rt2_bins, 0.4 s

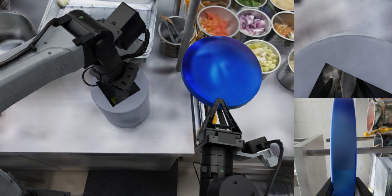R 232 -165 240, 100 -4 2, 3 3 -100, 24. L 325 62 141, 21 -9 -97, -35 -94 1, 26. Camera 44 -37 667, 41 4 -91, 11 -99 0

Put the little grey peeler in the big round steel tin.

0 128 128 128 128 128 128 221 128 128 128 128 128 128 198
